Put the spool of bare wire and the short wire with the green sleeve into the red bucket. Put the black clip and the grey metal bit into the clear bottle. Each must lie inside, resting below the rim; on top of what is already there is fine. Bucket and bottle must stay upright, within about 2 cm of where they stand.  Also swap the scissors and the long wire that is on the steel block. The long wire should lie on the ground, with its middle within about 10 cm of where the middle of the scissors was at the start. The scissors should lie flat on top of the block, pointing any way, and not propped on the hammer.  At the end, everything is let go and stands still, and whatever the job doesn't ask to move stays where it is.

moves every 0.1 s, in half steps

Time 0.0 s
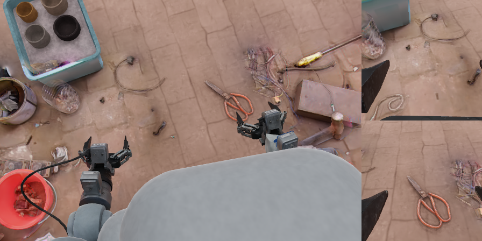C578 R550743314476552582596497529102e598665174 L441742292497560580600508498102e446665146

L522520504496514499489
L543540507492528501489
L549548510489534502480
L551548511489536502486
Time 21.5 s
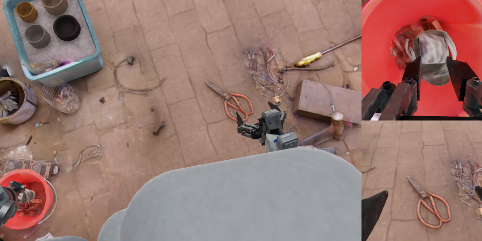C578 R550743314476552582596497529102e598665174 L369768244481598507544502590030e372613201

L496546497500492500490
L494524497
L498520498
L498522498
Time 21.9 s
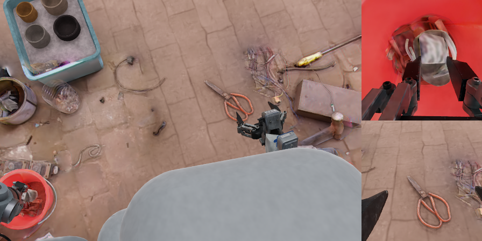C578 R550743314476552582596497529102e598665174 L369773244480598506542503591030e372618203

L502524498
L498518498
L498516500
L498516498
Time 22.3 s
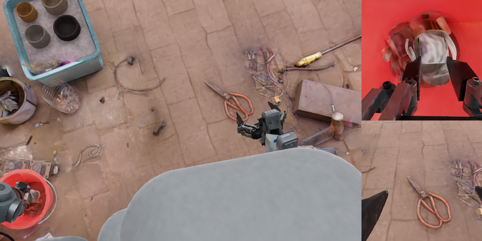C578 R550743314476552582596497529102e598665174 L369777244481598506542503591030e372622203

L500516500
L500514498
L500508500502500500522
L500504500502500500522
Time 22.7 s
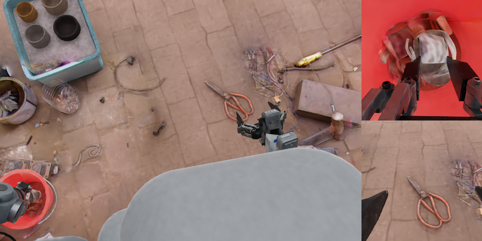C578 R550743314476552582596497529102e598665174 L369779244481598507542502591037e372624204

L500502498500500500520
L500502498500500500507
hold
hold
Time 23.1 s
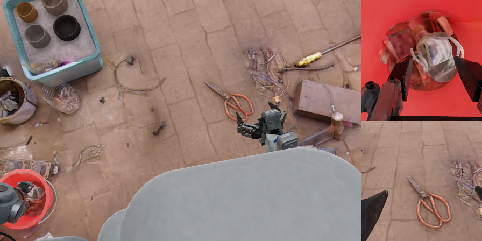C578 R550743314476552582596497529102e598665174 L369779244480598507542502591050e372622203

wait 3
L500456500500502500500
L500412500500506500500
L512390512502520500491
L534396526502530500491
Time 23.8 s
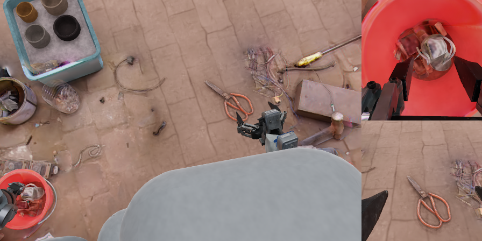C578 R550743314476552582596497529102e598665174 L369763244480598508550503586046e372611201

L558434532502530500483
L566464540502528500487
L575488539502526498492
L572496542504526499500
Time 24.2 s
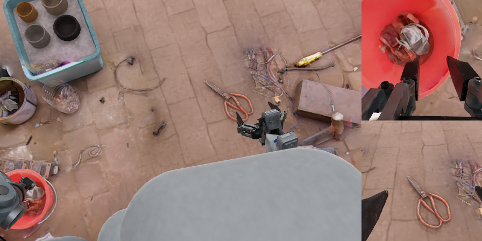C578 R550743314476552582596497529102e598665174 L380757250481597513567503575032e372607200

L572502541502528498500
L570502540502528500500
L570504542504528501500
L570506540502530498500
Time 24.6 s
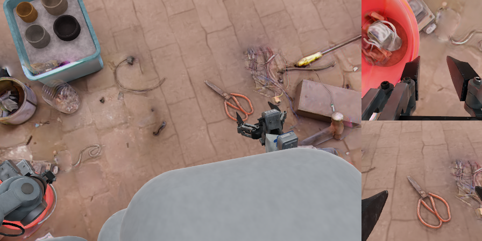C578 R550743314476552582596497529102e598665174 L394758258483597517581503559032e372615202

L566510540502530498500
L564510543504530501500
L564514541502530500500
L564516541502530498500
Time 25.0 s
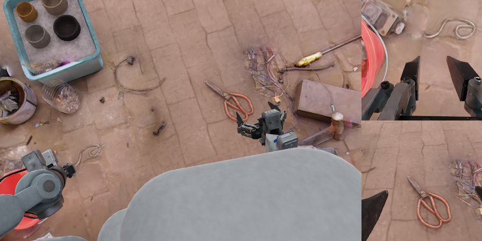C578 R550743314476552582596497529102e598665174 L407761266488597522592503540032e372626204

L560516541504530501500
L557518538504530501500e512560504
L561520537502530500500e513560504
L557520534502528500500
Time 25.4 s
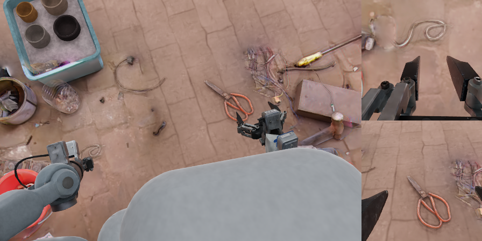C578 R550743314476552582596497529102e598665174 L419765274493596526598502518032e374637206

L559518536502530500500
L557518538502530500500
L558520538502530500500
L557520538502530500500
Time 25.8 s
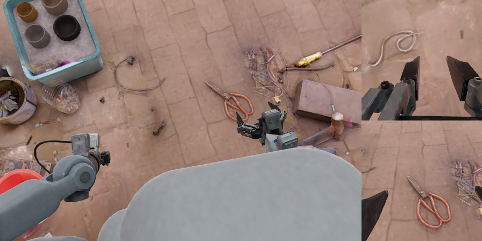C578 R550743314476552582596497529102e598665174 L432770281499596528600502496032e377648211

L557518538502530498500
L556518540504530501500
L555520538504530501500
L559520536502528498500
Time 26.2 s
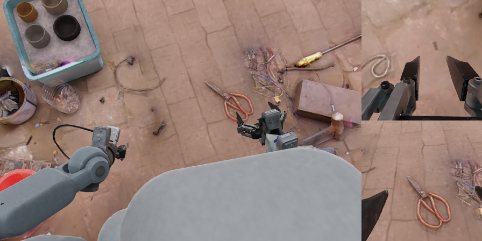C578 R550743314476552582596497529102e598665174 L444774289506595530596502474032e381656217

L553520537502528500500
L556518540502528500500
L555520538502526500500
L554520540502526500500
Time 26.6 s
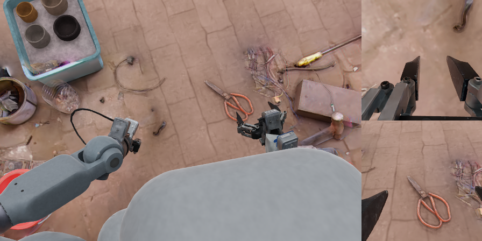C578 R550743314476552582596497529102e598665174 L456777295512595529590502457032e385663223

L555520538502526500500e521516566
L554518540502526500500e520510574
L528510529502516500500
L520512524502512500500
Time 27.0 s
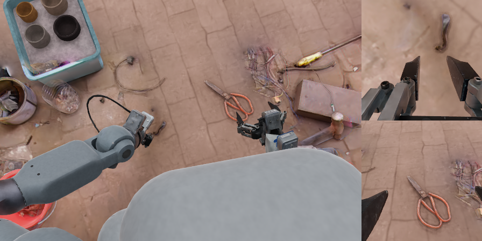C578 R550743314476552582596497529102e598665174 L467781302518594528582501443032e389666235

L525516522502514502500
L533514524500514500500e517498558
L517508517500508500500e508484552
L503510517502506502500
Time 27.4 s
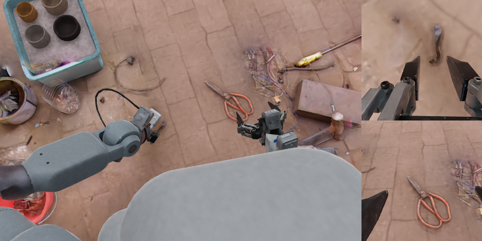C578 R550743314476552582596497529101e598665174 L472784305520594526577502436032e392666244

L506516511502508502500
L509516510502508500500
L504512511e506488536
L502510511500504500500e506484539
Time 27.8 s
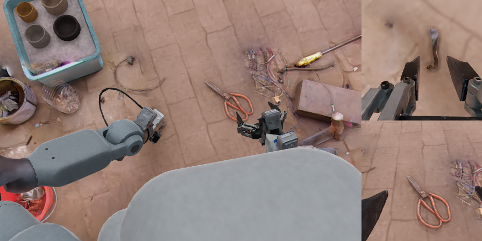C578 R550743314476552582596497529101e598665174 L475787306522594526574502433032e394666248

L502510512502506502500
L502510511502504502500
L505510507500504500500
L501504506e503490521
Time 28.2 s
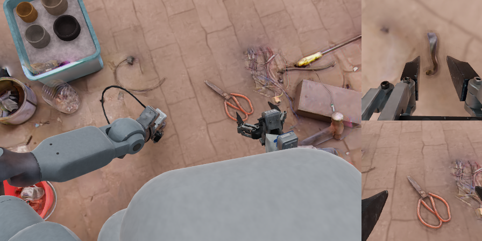C578 R550743314476552582596497529101e598665174 L476789307522594525572502430032e396665251

L495500507e499488518
L497496508
L499498504
L499498504
L497498504
L499498504
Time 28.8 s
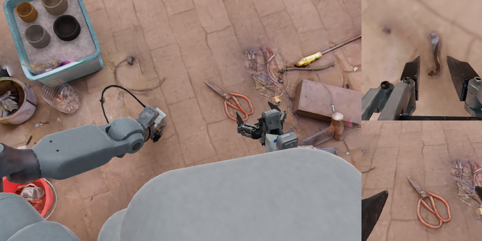C578 R550743314476552582596497529101e598665174 L476789308522594525571502430032e396664253

hold
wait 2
L502508500
L504516501
L505520497
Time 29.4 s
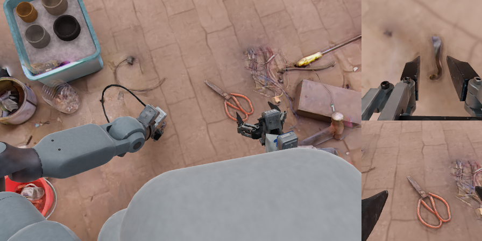C578 R550743314476552582596497529101e598665174 L476791309522594526572503430032e397665254

L503514492
L501514494e507496517
L503516496e509494520
L498516500
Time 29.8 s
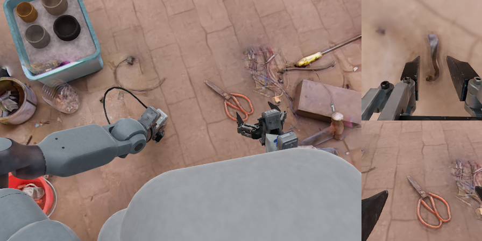C578 R550743314476552582596497529101e598665174 L477793308522594526572502430032e398665256

L498516500
L498512498
L501506496500500500467
L501504494500500500467
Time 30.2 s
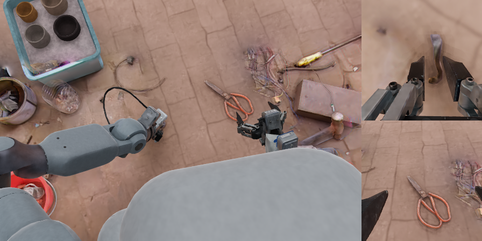C578 R550743314476552582596497529101e598665174 L476795309522594526572503430022e399665257

L501504494500500500478e502494512
L501502494500502500486e502494512
L501504494498502500486
L501504494498500500486
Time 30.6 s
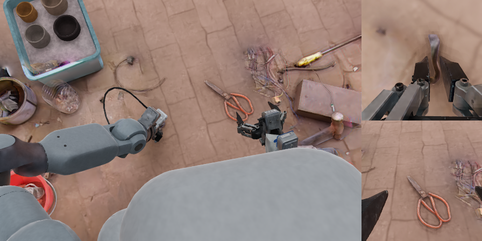C578 R550743314476552582596497529101e598665174 L476795309522594526571503430014e399664258

L501502496
L501502496
L501502494
L501502494
L488462500498494502490
L475422506495486503490
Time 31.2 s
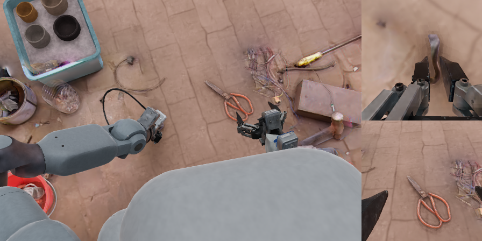C578 R550743314476552582596497529101e598665174 L474791307520595524574502433014e397663257

L451406528497478504490
L437414536497472504490
L420428531493468505490
L417430533493466503490e464446488
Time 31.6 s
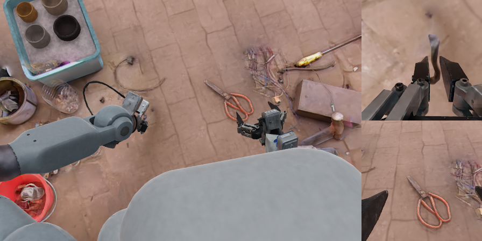C578 R550743314476552582596497529101e598665174 L460776311511597522587501450014e389654252

L415430536493464503490e467442492
L411432536493464505490
L415434534491464505490
L415434536491462503490
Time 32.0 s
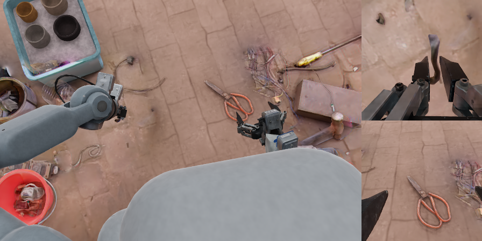C578 R550743314476552582596497529101e598665174 L444766314504598517596501472014e383645250

L419438537493464503490
L419446533493466503490e484450499
L428458529494472501490e487452506
L422468530495474503490
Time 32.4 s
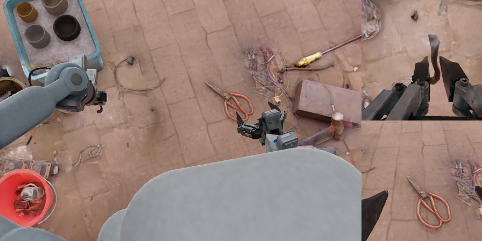C578 R550743314476552582596497529101e598665174 L428755319500599510600500497014e380637249

L423482526494474501490
L423488526494474501490
L420492529496474501490
L422494528496476499490e498476512
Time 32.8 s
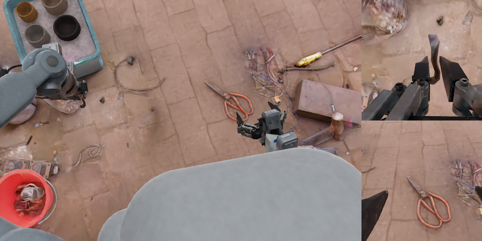C578 R550743314476552582596497529101e598665174 L414753322500600505599499514014e379634249

L420496527494476499490e500474514
L416496527494476501490
L423498526496478501490
L423500526496480501490
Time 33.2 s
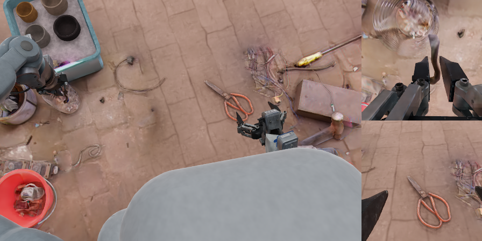C578 R550743314476552582596497529101e598665174 L400754326500600500596500530014e380632252

L452498520498488500490
L464512518500494500490e507488521
L470526511500496500490e510490526
L462528508
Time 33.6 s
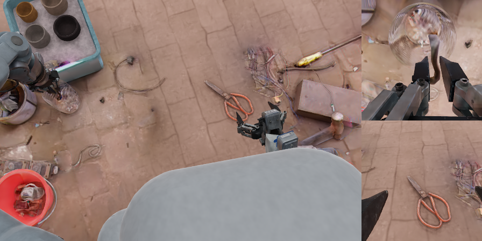C578 R550743314476552582596497529101e598665174 L393757328501600499594499534014e381631255

L472514508
L489514506
L498520502e509492520
L496522497e510490522
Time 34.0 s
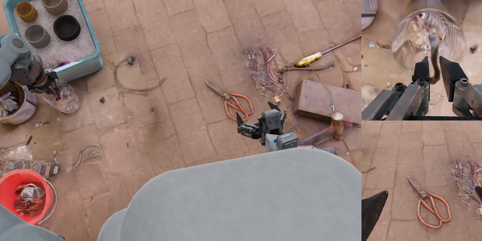C578 R550743314476552582596497529101e598665174 L391761328501600499594499534014e383631258

L490514500
L493510507
L495512505
L496516499e509492518
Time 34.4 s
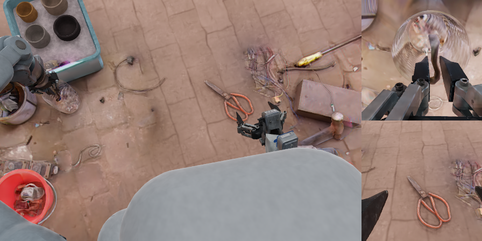C578 R550743314476552582596497529101e598665174 L391764329501600500594499535014e384631260

L494516499e510488522
L491506503
L493498507
L497496506
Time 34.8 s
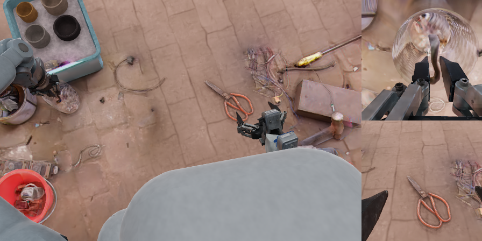C578 R550743314476552582596497529101e598665174 L390766328500600499594500534014e385630262

L499496506
L499496506
L499496506
L499498504
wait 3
L497520504
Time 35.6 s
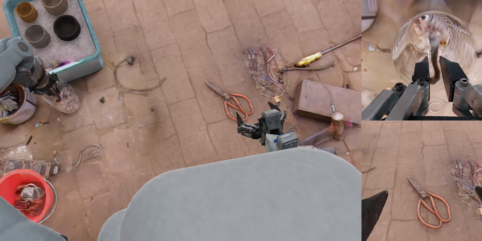C578 R550743314476552582596497529101e598665174 L390766330500600500594500535014e386630263

L495542507
L492554501
L488548496
L490538496
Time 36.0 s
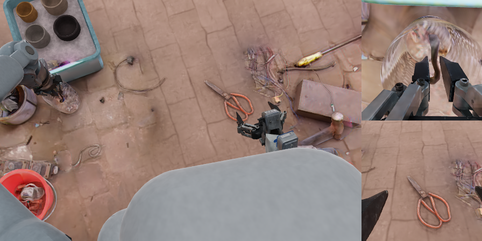C578 R550743314476552582596497529101e598665174 L390774331501600500594499534014e389635267

L492522497e515500521
L495520495e515496521
L492516499
L494518499
